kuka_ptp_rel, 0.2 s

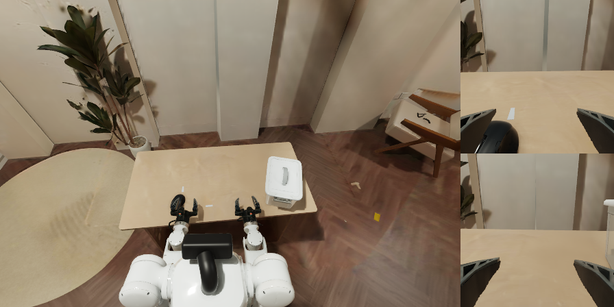R joints -110 -88 88 -103 1 -4 4, 474 -165 104, 99 12 -6, 12 -99 -1, 85. L joints 110 -93 -89 -102 1 -1 -2, 473 179 84, 99 -4 -14, -4 -100 2, 85. Camera -129 -52 1206, 65 -2 -76, -1 -100 2

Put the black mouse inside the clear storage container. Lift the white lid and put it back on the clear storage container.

R: PTP_REL {A1 -0.74, A2 2.30, A3 2.03, A4 -5.66, A5 5.44, A6 5.74, A7 5.15}
L: PTP_REL {A1 -0.62, A2 2.30, A3 -1.16, A4 -2.28, A5 -1.64, A6 6.32, A7 -3.25}
